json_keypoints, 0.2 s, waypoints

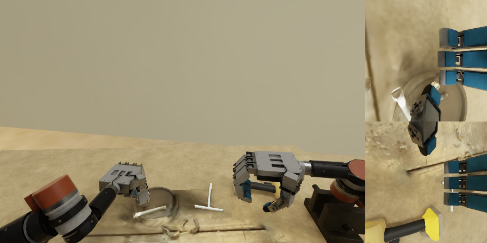R 536 -235 119, 0 0 -100, -75 -66 0, 31, tips -99 -65 136, -97 -108 134, -71 -124 130, -45 -139 126. L 632 163 39, -3 1 -100, 91 42 -2, 6, tips -99 75 129, -84 91 118, -55 99 108, -29 112 98. Base. Camera 113 0 547, 94 0 -35, 0 -100 0
{"right": {"points": [535.9, -235.3, 239.4, 555.1, -218.3, 119.4, 517.0, -251.5, 119.3], "thumb": [-98.7, -64.8, 136.5], "index": [-97.1, -108.1, 133.8], "middle": [-71.1, -124.0, 130.2], "ring": [-44.7, -138.9, 126.0]}, "left": {"points": [635.3, 162.5, 159.3, 643.6, 168.6, 39.0, 620.1, 157.8, 39.6], "thumb": [-98.5, 74.6, 129.1], "index": [-84.4, 91.5, 118.2], "middle": [-54.8, 99.3, 108.1], "ring": [-28.6, 112.1, 98.0]}, "base": [0.0, 0.0, 0.000]}

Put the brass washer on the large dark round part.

{"right": {"points": [535.9, -235.5, 239.3, 555.1, -218.3, 119.4, 516.7, -251.8, 119.3], "index": [-96.7, -107.5, 133.4], "middle": [-70.8, -123.5, 129.8], "ring": [-44.4, -138.3, 125.6]}, "left": {"points": [635.0, 160.1, 158.7, 643.2, 165.1, 38.4, 620.0, 154.6, 39.1], "index": [-84.8, 92.1, 118.8], "middle": [-54.6, 99.0, 107.7], "ring": [-28.5, 111.8, 97.5]}, "base": [0.0, 0.1, 0.000]}
